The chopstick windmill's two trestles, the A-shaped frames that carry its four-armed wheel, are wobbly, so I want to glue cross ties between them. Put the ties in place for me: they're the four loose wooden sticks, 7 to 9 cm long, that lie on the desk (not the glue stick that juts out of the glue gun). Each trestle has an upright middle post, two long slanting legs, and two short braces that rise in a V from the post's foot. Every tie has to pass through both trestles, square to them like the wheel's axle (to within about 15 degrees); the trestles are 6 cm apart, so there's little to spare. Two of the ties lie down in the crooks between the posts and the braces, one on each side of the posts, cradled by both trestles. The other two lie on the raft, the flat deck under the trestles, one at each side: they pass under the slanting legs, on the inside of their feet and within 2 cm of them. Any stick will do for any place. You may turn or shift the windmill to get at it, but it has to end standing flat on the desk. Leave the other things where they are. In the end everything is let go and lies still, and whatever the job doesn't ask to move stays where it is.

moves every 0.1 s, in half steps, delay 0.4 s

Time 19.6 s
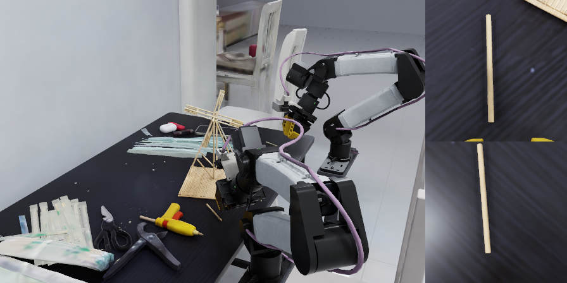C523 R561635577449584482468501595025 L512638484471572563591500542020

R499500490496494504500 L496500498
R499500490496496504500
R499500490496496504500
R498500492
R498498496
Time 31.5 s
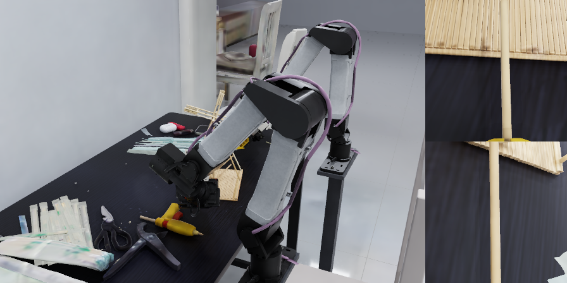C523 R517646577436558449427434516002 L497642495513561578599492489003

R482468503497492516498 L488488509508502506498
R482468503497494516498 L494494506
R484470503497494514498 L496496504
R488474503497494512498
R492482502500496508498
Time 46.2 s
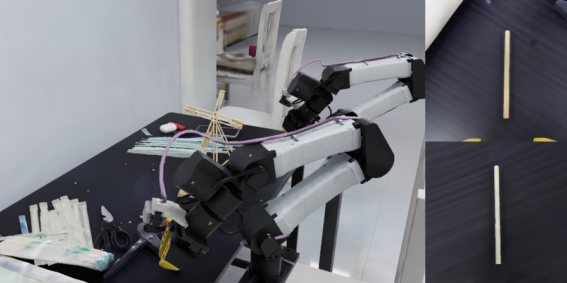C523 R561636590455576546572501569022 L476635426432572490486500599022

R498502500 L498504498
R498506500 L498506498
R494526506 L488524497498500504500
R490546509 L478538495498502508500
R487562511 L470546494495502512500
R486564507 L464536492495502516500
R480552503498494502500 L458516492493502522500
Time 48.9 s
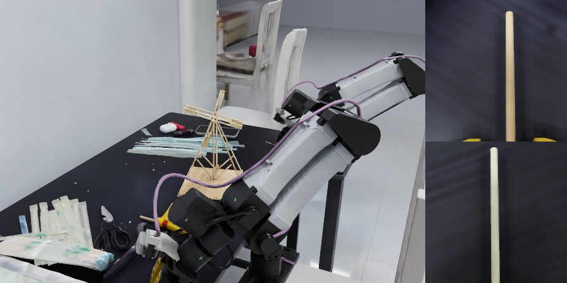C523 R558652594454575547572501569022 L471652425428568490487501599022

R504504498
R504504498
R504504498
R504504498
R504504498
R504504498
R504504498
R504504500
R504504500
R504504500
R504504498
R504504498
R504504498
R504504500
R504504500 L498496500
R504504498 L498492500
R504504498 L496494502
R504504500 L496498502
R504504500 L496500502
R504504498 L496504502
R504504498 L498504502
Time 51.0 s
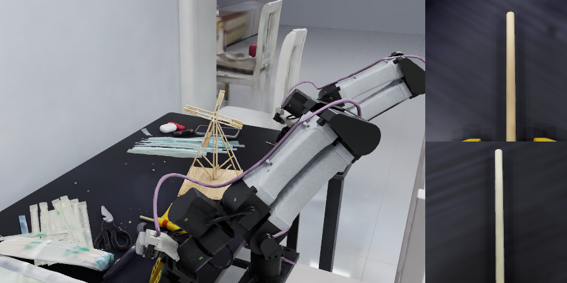C523 R557652594453575546572502570023 L471652425428568490487501599022

R504504498
R504504500 L502504502
R504504500 L502504502
R504504498 L502504502
R504504498 L502504502
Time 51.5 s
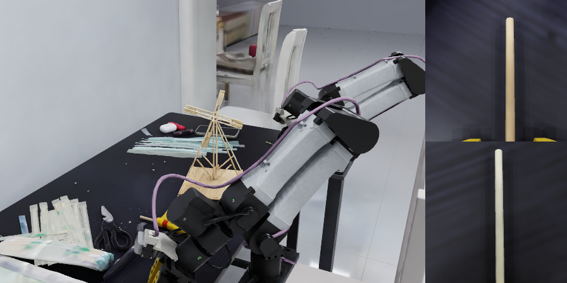C523 R557652594453575546572502570023 L470652425427568489487501599022

R504504498 L504504502
R504504500 L504504502
R504504500 L504504502
R504504498 L504504502
R504504498 L504504502
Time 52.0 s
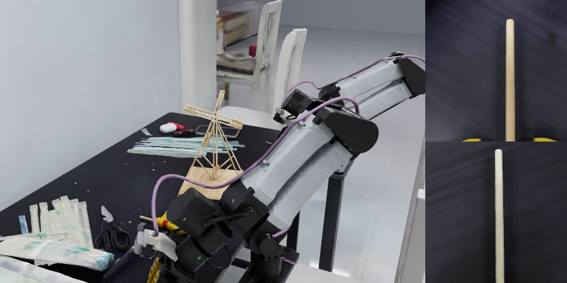C523 R557652594453575546572502570023 L469652425427567489487501599022

R504504500 L504504502
R504504500 L504504500
R504504498 L504504500
R504504498 L504504500
R504504500 L504504500
R504504500 L504504500
R504504498 L504504500
R504504498 L504504500
R504504500 L504504500
R504504500 L502504502
R504504498 L502504502
R504504498 L502502502
R504504500 L502502500
R504504500
R504504498500500498477 L502502500502500498477
R504504498500500498477 L502502500500500498477
R502504498498500498492 L502502500500500498492
R504504498
R502502498
R502502498
L502500500
R502500498
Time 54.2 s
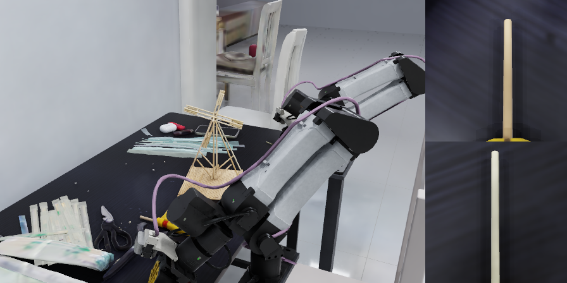C523 R557652594454575547572501569001 L469652425427567490487501599003

R496488494500490498499 L500490502500504498498
R490478491502484496499 L500480506500508498498
R481472487504470494499 L499464514500516498498
R469466484506458494499 L495450520500522498498
R457466484508450498499 L492436532500532500498
R447466481510444503499 L486424541498538504498
R439466481514440507499 L483418549495546510498
R433464481514438509499 L481418555495550512498
R429462482515438511499 L479424563495552516498
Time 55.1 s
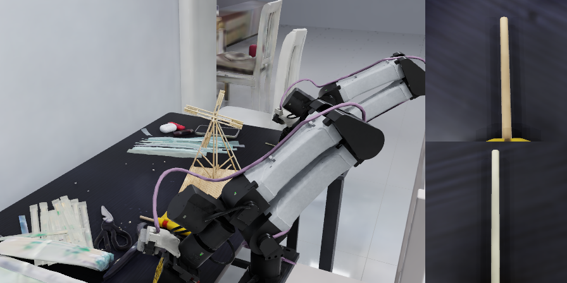C523 R558652593453577542564496577001 L473651427432573495493501600003

R429462482517438513499 L477430567495552520498
R429460482517436515499 L474438569497550526498
R429458484517438517499 L468440568496550530498
R431458486517438519499 L462438570498548534498
R431458484519438519499 L460438572500548536498
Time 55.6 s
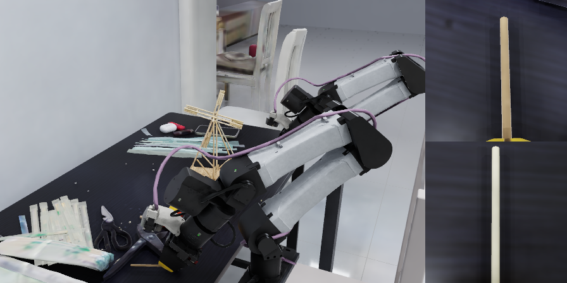C523 R554652589446579530539492592001 L475644435437577509515501599003

R431456486519436521499 L456438572502548540498
R431456486521436521499 L454436572504548542498
R431454488521438523499 L454438576506548542498
R431452486521438525499 L456440578508548540498
R431452488519438525499 L460442580510548541498
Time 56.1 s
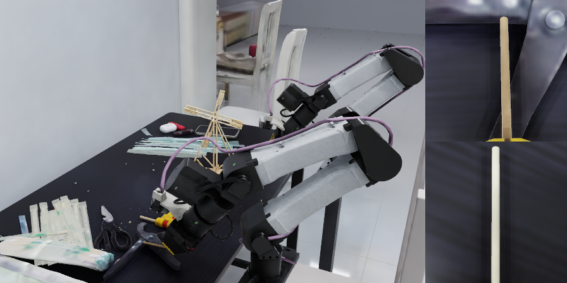C523 R548652586439578513505488599001 L478643449442577527545502589003

R430452490519438527499 L462444580512548543498
R428450492521438529499 L466446582514550543498
R432454493521440529499 L468448584514550543498
R432452493520440531499 L472448585516550543498
R430452494518440531499 L472446587518550543498
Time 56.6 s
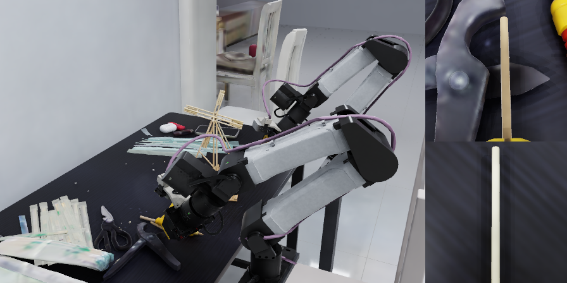C523 R542652581436577491467484593001 L478642462448572546570506571003

R428450496518440533499 L472446587520550543498
R430450496516440533499 L473446589520550541498
R434454495514440533499 L473444591524550541498
R440458493512440531499 L473440591526550541498
R444462491513440529499 L471432595528552543498
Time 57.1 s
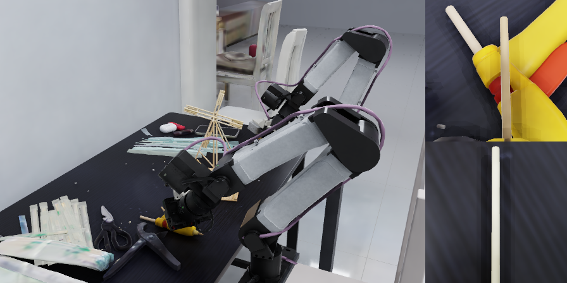C523 R536652578439574471439479576001 L479643474458567561587510548003

R448464491511442529499 L469428593530550544498
R456466494509454524499 L464424580530540544498
R462470494507460522499 L462426570530534540498
R468472494505466520499 L467428564528532537498
R466474496505468520499 L469432562526530533498
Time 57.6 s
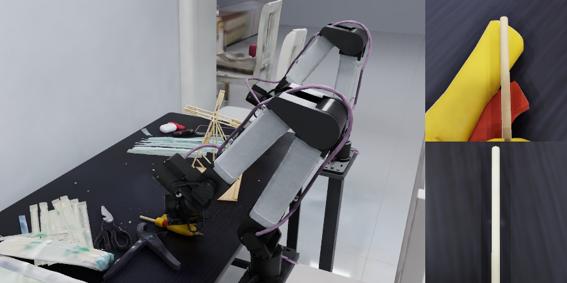C523 R528650577445570454419470551001 L483647485476564573597511522003

R468474496505472518499 L471434559524526531498
R470474498503478518499 L471438553523522529498
R470474498503480516499 L471440549523520527498
R470476500503478516499 L471442549523520527498
R468476500503478516499 L473442551523522527498
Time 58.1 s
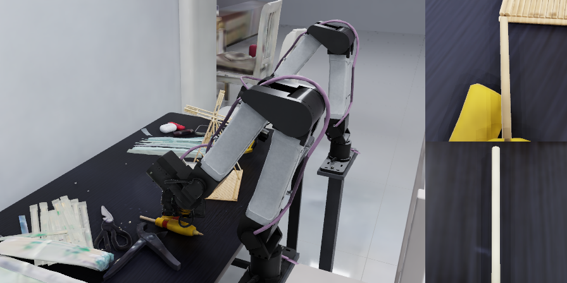C523 R525649575452568444412465532001 L482645492485558580598517507003

R470476500503480516499 L474442547523520525498
R476478501501486514499 L472442541523516525498
R478478499501488512499 L472444537523512525498
R478480501501492512499 L474444533521510523498
R476478503501494512499 L474446533519510523498
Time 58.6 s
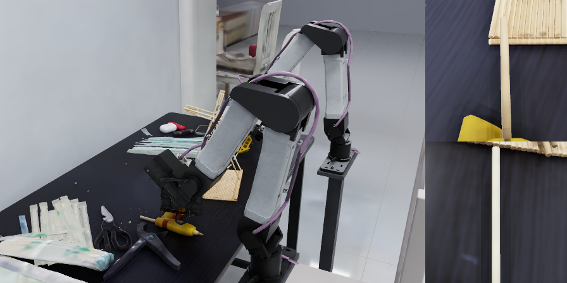C523 R522648575456566439410462522001 L483645496490556582598519499003

R476478503501496512499 L474448531519510521498
R476480503501496512499 L474448531519508521498
R480482503501496510499 L477452527517506519498
R486490501502498506499 L483466517513504515498
R494496500 L490478509507502510498
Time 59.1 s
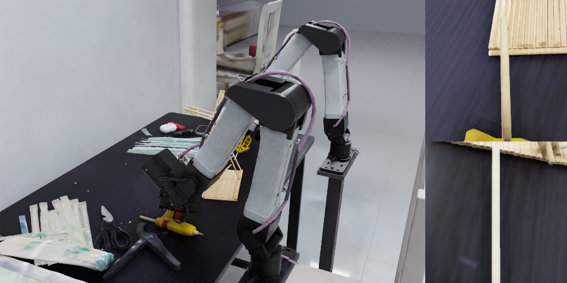C523 R522648575458566437410460519001 L482644497492554584598521496003

L492488506504500506498
L494492502
L496496500
hold
hold
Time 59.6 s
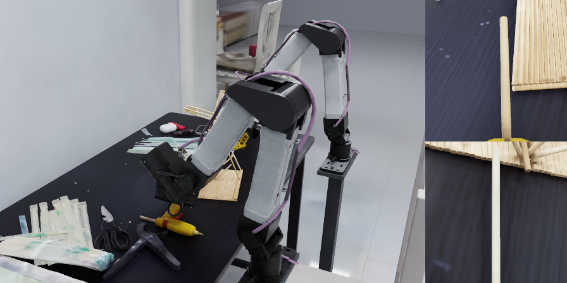C523 R520645575456564437412457517001 L480639500491547588596529495003

hold
R500504498 L502504506
R500506494 L503508514
R497514482 L510518539
R498524470500506500499 L513534559
R501524472500506498499 L508536546496494496498
R498516470500512498499 L502534548498490498498
R486504469502516502499 L497530556500488500498
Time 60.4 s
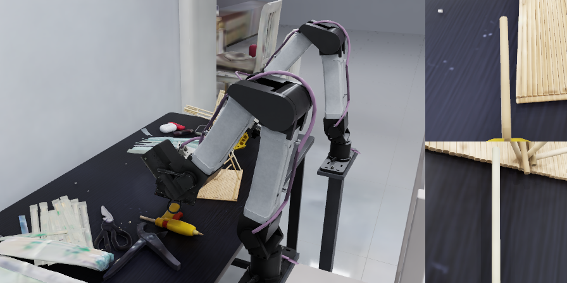C523 R519645575456564437412456516001 L480637503492545589595531493003

R487500475504516502499 L495528550500488500498
R487496473504516502499 L497526558500488500498
R483492475506518504499 L491522564502486502498
R487494481506516504499 L487518551500486502498
R489496481504514504499 L489516552500488502498
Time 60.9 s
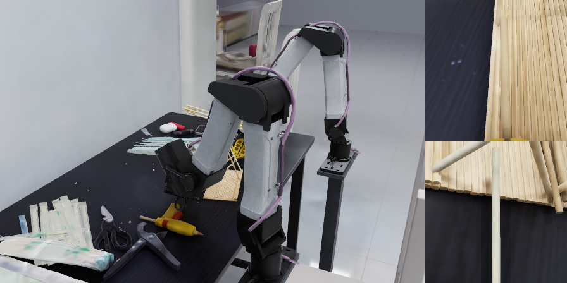C523 R520649567457563435411458517001 L485642513495546589595530490003

R487496483504516504499 L485510551500488502498
R491498480504512504499 L483512559500488500498
R495498482504510504499 L489514556498490500498
R490494493506510506499 L490516540496490498498
R492494500506508506499 L486518529496490498498
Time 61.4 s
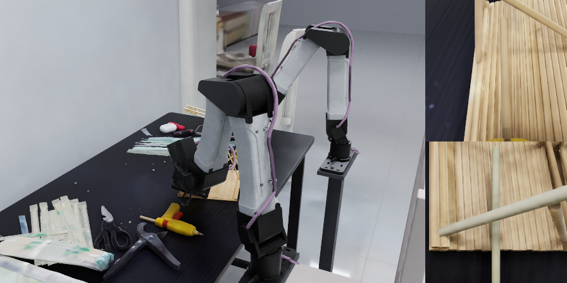C523 R520650558455564437411458521001 L488646526496546589595530489003

R494492502506506506499 L487522523494492498498
R496494504504504506499 L489526519494492498498
R498494504504502506499 L489524515494492498498
R498494504504502506499 L490524505494492498498
R500494502504500506499 L488526505494492496498
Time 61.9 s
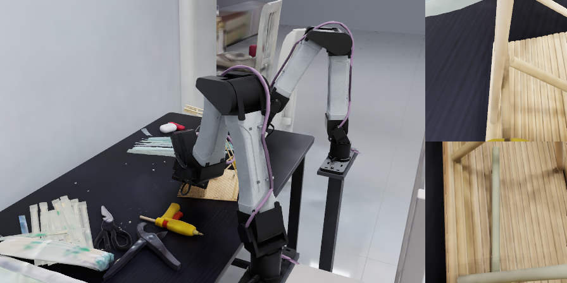C523 R521651553455564437411459521001 L487645537495544590595531490003

R502494500504498506499 L486526507494492496498
R506496500504496506499 L485528511494494498498
R506496500504496504499 L486526507494494498498
R506496500504496504499 L490526503492494498498
R506494500 L492524498492494498498
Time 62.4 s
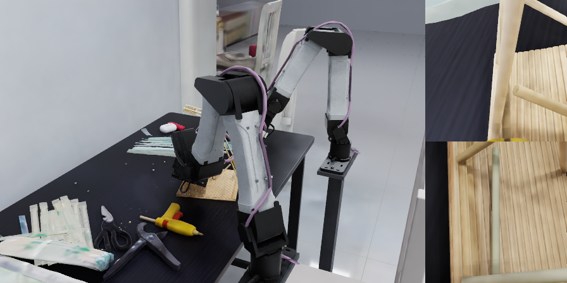C523 R521651553455564437411459521001 L487646540495544590595531490003

R504494500 L492524496492494498498
R504494500 L492524496494494498498
R504494500 L492524496494494498498
R504494500 L494522496494494498498
R502496500 L496512496
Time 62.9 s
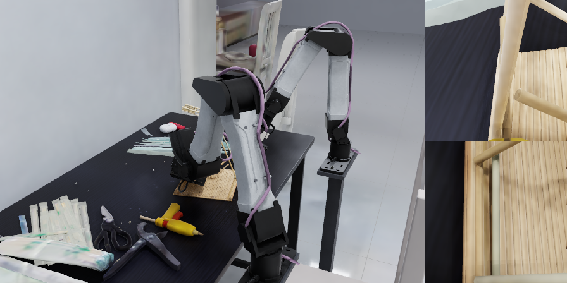C523 R521651553456564437411458519001 L486646542495544590595531490003

L496504498
L498502498
hold
hold
R502502500500500500514
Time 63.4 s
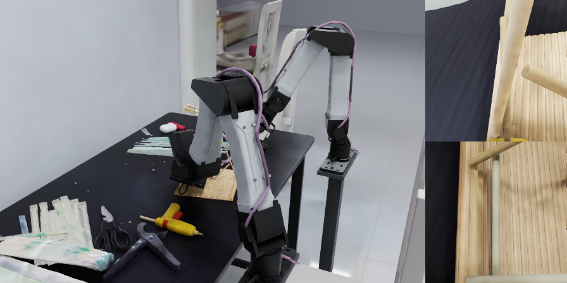C523 R521650553455564438412456518001 L485649542494546589595530491003

R502502500500500500509
R500502500500500500506
R496498500
R496498502
R496496502
